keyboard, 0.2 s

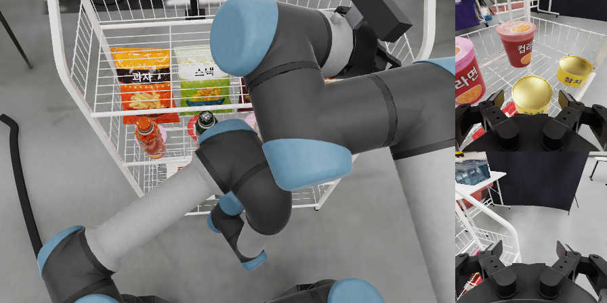R 242 427 350, 80 50 32, 37 0 -93, 85. L 176 1179 494, 58 54 61, 72 0 -69, 85. Camera 1238, 0 91 42, 100 0 0

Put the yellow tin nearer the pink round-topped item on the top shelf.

L> d4 f7 w4
